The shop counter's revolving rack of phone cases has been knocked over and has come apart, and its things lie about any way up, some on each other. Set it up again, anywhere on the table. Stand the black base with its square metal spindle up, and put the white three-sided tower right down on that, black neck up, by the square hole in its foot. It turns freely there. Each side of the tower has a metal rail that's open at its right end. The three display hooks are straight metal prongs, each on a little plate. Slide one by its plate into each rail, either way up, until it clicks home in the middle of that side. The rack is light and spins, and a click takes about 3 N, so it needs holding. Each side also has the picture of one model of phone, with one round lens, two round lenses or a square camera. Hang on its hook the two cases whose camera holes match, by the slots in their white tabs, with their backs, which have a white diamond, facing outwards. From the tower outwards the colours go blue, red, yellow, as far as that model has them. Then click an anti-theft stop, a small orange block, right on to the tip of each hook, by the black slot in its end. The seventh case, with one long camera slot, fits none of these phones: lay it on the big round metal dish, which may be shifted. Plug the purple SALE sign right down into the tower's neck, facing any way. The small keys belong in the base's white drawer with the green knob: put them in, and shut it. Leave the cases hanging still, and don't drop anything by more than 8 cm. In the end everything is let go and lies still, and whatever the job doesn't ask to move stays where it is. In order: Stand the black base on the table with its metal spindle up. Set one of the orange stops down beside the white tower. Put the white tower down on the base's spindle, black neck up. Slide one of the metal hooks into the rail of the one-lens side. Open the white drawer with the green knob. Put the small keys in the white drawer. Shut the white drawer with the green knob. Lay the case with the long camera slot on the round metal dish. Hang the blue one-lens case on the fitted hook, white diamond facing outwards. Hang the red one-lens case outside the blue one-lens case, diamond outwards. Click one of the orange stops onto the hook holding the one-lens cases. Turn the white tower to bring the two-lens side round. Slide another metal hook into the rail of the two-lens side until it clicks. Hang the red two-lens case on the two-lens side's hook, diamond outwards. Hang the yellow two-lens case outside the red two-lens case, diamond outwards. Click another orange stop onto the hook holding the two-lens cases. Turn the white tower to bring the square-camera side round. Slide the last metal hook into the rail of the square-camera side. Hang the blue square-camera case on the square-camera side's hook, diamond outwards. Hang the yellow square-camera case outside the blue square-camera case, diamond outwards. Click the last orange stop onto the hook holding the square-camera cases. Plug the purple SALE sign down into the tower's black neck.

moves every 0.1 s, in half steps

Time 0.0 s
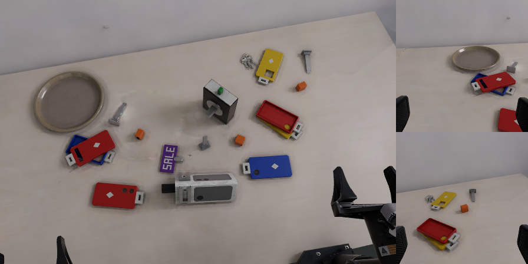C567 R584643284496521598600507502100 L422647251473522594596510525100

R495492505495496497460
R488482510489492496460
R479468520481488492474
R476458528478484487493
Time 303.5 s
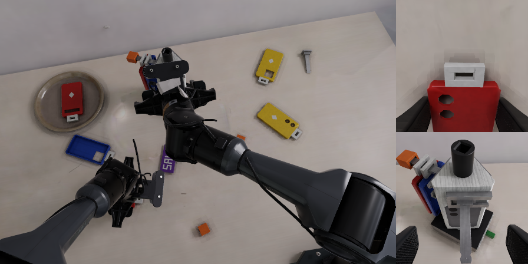C567 R489645333486565575598499520079 L454695282484599502489500401060

L501498496498500502460
L501498496
L501498496
R511494504497502504500 L502482498500500500490
R523488509494506509500 L502468498
R540480512489512516500 L502446498
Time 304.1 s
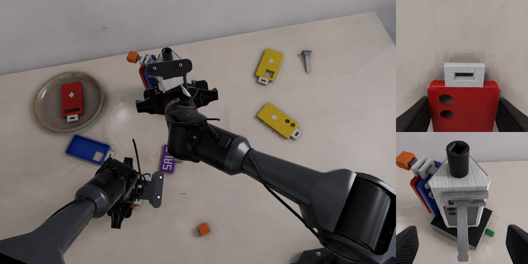C567 R490644333485566574598502517079 L454693281483599500490498401060

R554474517486516520500 L504428503
R564470515483518525500 L520414504506500491490
R569470514480520528500 L533408499511498486490
R547480510485514521500 L529430498509498488490
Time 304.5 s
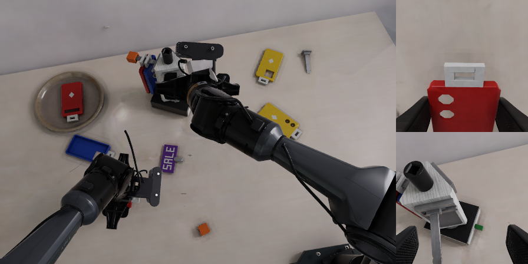C567 R501639335485571569599516505079 L455682280486599502492501400059

R547482508485514525500 L548448496515494479490
R554482503484516529500 L569458494521490470490
R565482503481520535500 L587464494529486461490
R565480503480522539500 L594470499531482457490
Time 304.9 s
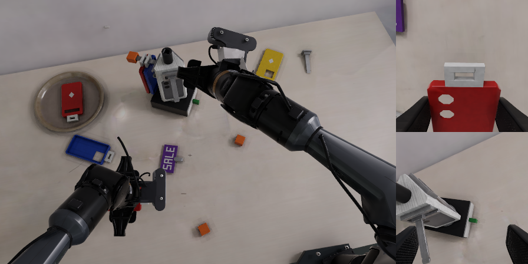C567 R511636335481576563594531491079 L463677278499600510499510400059

R561486502478522538500 L593474505532478456490
R557490500478522538500 L590476510530476455490
R553496499478522538500 L583474515530474455490
R551500498480522539500 L578472518529472457490
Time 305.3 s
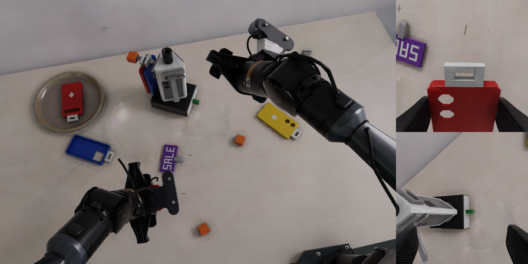C567 R522635333474579555584547472079 L475676278518595525516522404059

R547504498480524537500 L573468523527470457490
R545508499480524537500 L568466526527468459490
R543512501480526537500 L561462529527468459490
R542516503480526537500 L555460532527466459490
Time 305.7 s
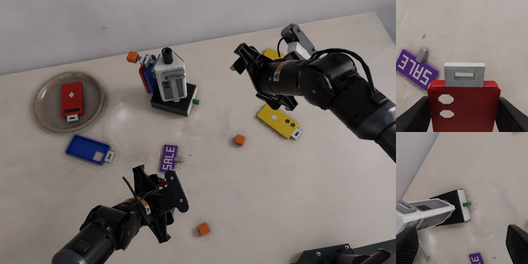C567 R530637332466581548568556453079 L484675280530587540537528412059

R540520504480528537500 L548458536527464461490
R540522504481528535500 L545458540527464461490
R540524506481530535500 L540456543526462463490
R540526506481530533500 L535458546524462462490
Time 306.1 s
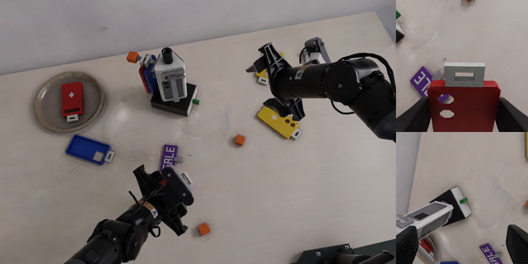C567 R537641331459580543547559435079 L489671286535575557559529425059

R539530508481532533500 L529460549524460464490
R539534510481534531500 L526460550524460464490
R541538510481534531500 L522462552525460466490
R541540510481536531500 L518462553525460466490
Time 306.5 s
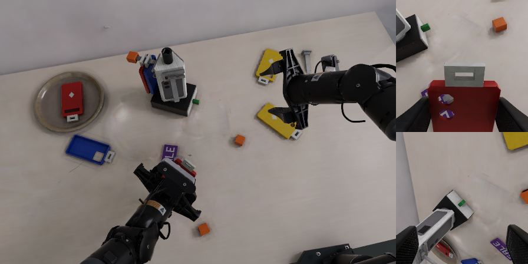C567 R543647330453578540524556420079 L492668293532562571578525443059

R543544511480536528500 L515462554525458468490
R543546511480538528500 L515458554527458467490
R545552511478538526500 L513458554529458469490
R545560509476538526500 L511460553531458470490
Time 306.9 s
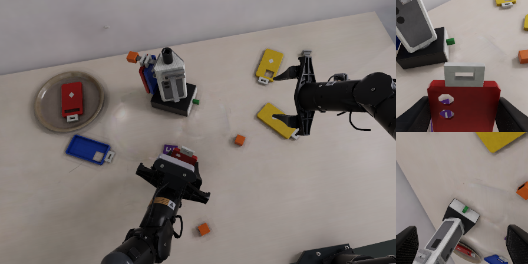C567 R549653330449576541499547412079 L493666300521550584592519465059

R548562506477538524500 L510464551530458472490
R548564504477540524500 L506466548532458472490
R549566502477540524500 L505468546534458474490
R549566500475540523500 L503470544534458476490
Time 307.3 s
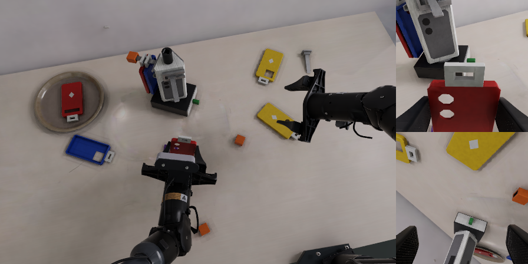C567 R555662329447574541475533409079 L492666308505535594599512490059

R549568498475540521500 L503472546535458479490
R548570494473542521500 L500476547537460481490
R545566491476538517500 L493474552534468485490
R541560490478534516500 L489470551529476490490
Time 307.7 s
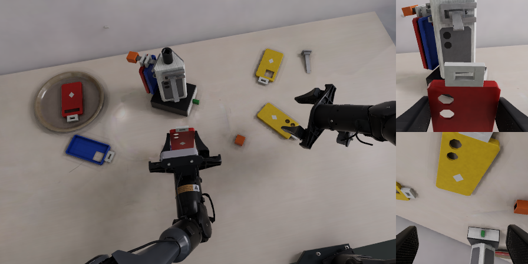C567 R562671327447574542453517413079 L491666316488520597599505511059

R535550491483528513500 L492466547522482490490
R526538495488520508500 L492468537518486493490
R522534494489518506500 L493470531513492495490
R522532494489516506500 L496472528509496496490
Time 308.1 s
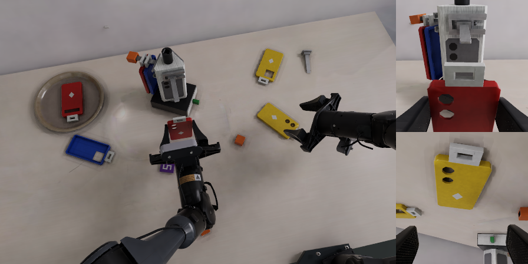C567 R565675326448574543444509418079 L489665321482515597598502518059

R522534492489516506500 L499472526509498498490
R520532494489516504500 L503474525507500497490
R518530493489514504500 L508476522507500497490
R518530493489514504500 L508478522
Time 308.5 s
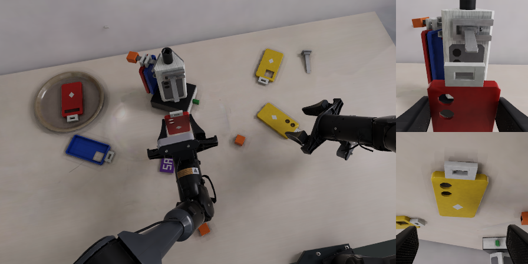C567 R566678325449574543439505421079 L488664324481514597598500519059

R518530493489514504500 L508478522
R516526493491512504500 L508478520
R513522497493510503500 L509478514
R511518498494508501500 L511478508
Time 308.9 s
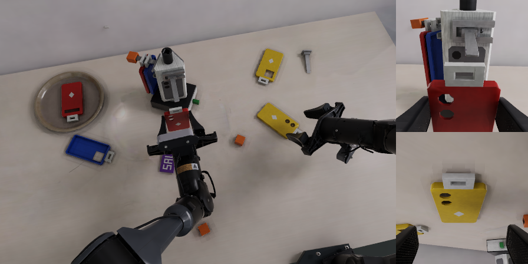C567 R568680324449574544436501423079 L488664327481514597598500519059

R509516498496504501500 L511478506
R509516498496504499500 L509478506
R509516498496504499500 L507482504
R506512499 L505486503
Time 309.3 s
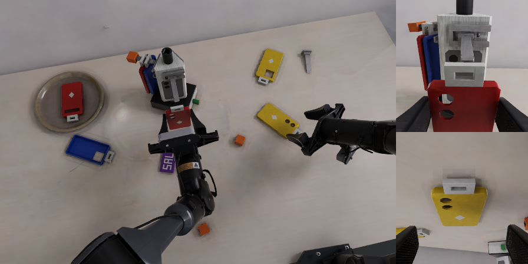C567 R568681324450575543435500424079 L489663327481513597598500519059

R504508499 L504490501
R502504500 L502492500
L500494500
L500494500
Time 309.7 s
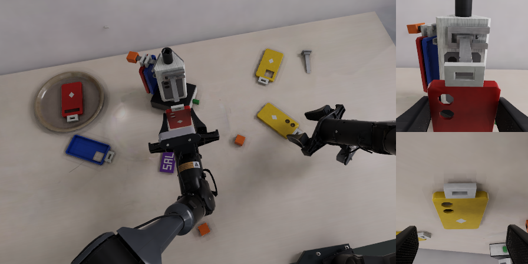C567 R569682324450575543434500425079 L489662328482512598598500519059

L500494500
hold
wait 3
L499500506
L498500512
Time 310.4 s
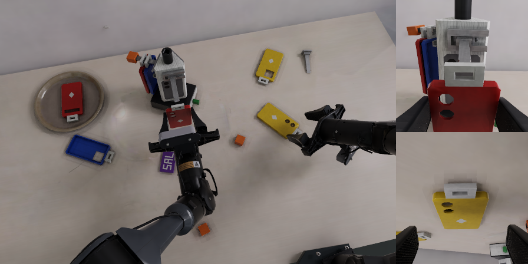C567 R569682324450575543434500425079 L489661328482512598598499518059

L497500514
L496504511
L497508505
L500512502
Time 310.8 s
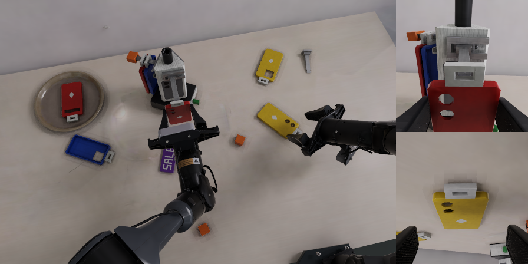C567 R569682324450575543434500425079 L489660329481510598598499519059

L500514502
L500512502
L500512502
L500512502
L498510502
L498508500
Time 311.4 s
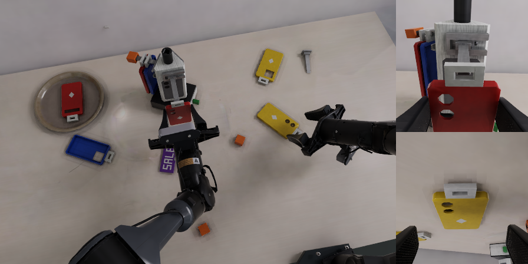C567 R569682324450575543434500425079 L489661329482511598598499518059

hold
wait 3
L500502500498500502490
hold
hold
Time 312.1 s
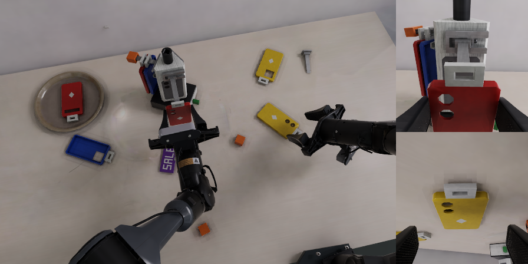C567 R569682324450575543434500425079 L489661329482512598598500518059

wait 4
L498500500
L497498504
L499498506
L498498508
